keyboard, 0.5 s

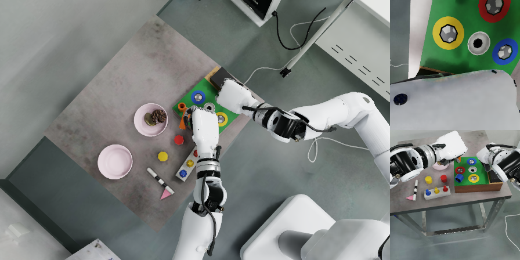R 107 897 242, -10 99 5, -88 -11 47, 11, tips -38 132 187, -45 164 207, -50 121 152, -70 125 143, -91 131 136. L 8 836 158, -23 89 38, 32 -30 90, 11, tips 22 105 201, 22 152 212, 33 118 159, 55 122 155, 77 127 151. Camera 1001, 0 99 16, 100 0 0

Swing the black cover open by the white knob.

R> d3 w4 x3 L> r1 x11
